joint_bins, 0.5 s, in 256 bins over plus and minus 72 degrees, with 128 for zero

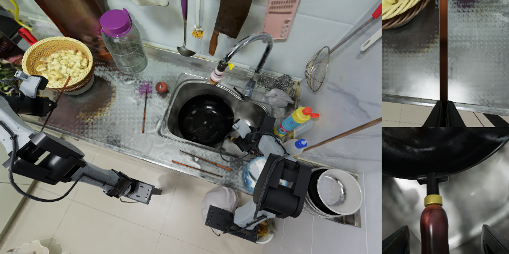R joints -2 109 58 -22 -19 -61, 376 -188 -11, 28 32 -91, 86 -49 9, 63. L joints 70 102 106 -81 26 59, 195 549 235, 49 5 -87, 13 -99 1, 6. Camera 48 -38 819, 35 11 -93, 30 -95 0

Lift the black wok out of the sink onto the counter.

128 139 129 128 127 127 163 128 128 128 128 128 128 0
